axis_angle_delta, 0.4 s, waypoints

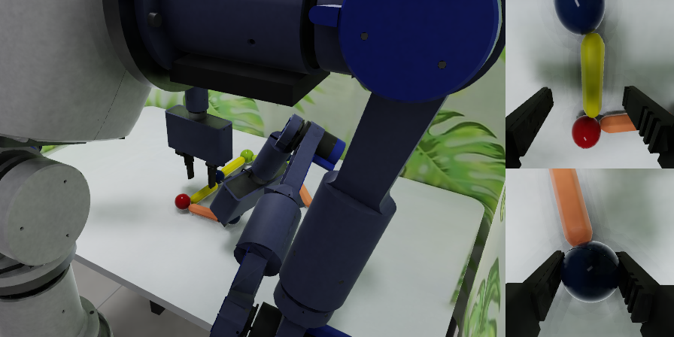R 343 -24 21, 12 48 -87, 97 -26 -1, 35. L 399 88 50, 0 1 -100, -12 -99 -1, 53. Camera -346 -452 622, 75 41 -52, 48 -88 0

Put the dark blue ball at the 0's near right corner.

right position: 0.0 0.0 0.0; gripper: 4.7
left position: 0.0 0.0 0.0; rotation: -0.08 -0.21 -0.97 0.1; gripper: 5.4
